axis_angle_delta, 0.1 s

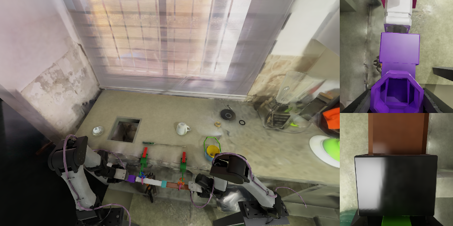R 146 -124 -170, 19 32 -93, 98 -12 16, 32. L 218 343 -87, 3 -51 -86, -98 14 -12, 40. Camera -79 64 875, 64 -3 -77, -4 -100 0

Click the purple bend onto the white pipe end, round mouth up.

right position: 0.0 0.0 0.0; gripper: 2.1
left position: 0.3 -0.5 0.4; rotation: -0.65 -0.76 -0.05 1.8; gripper: 2.8
